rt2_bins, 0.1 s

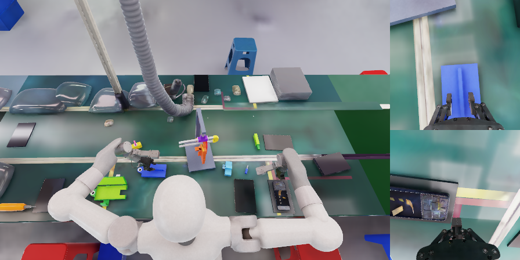R 330 -547 75, 1 -17 -99, 99 13 -1, 0. L 414 199 73, -2 -50 -86, -100 8 -2, 29. Camera -97 -16 1244, 55 -3 -84, -4 -100 2

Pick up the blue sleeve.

0 128 126 126 126 129 126 255 128 128 128 128 128 128 148
